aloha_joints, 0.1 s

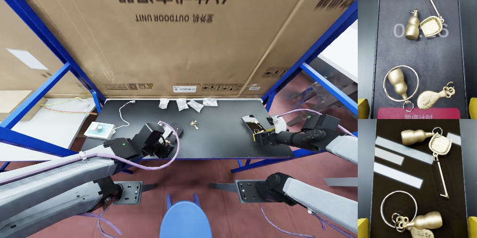R joints -35 70 29 -25 -27 -45, 244 -388 51, 56 17 -81, 28 -96 -1, 75. L joints -46 70 26 -11 -5 -6, 208 120 41, 46 -33 -82, -61 -79 -2, 77. Camera 34 52 528, 54 -1 -84, -1 -100 1
[-0.796, 1.227, 0.449, -0.193, -0.091, -0.108, 0.83, -0.610, 1.218, 0.503, -0.431, -0.475, -0.779, 0.81]

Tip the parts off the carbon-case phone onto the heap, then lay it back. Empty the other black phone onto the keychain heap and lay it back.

[-0.854, 1.307, 0.494, -0.136, -0.047, -0.055, 0.64, -0.610, 1.218, 0.503, -0.431, -0.475, -0.779, 0.64]
